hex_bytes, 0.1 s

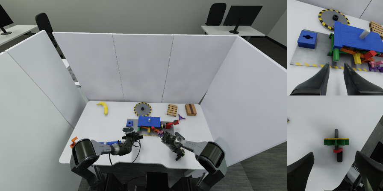R 236 869 275, 45 89 -2, 55 -30 -78, 77. L -59 835 394, 24 62 75, 96 -28 -7, 26. Camera 944, 0 73 68, 100 0 0

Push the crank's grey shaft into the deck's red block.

8088007FD80A7FE8003BF800800800800800800BE2
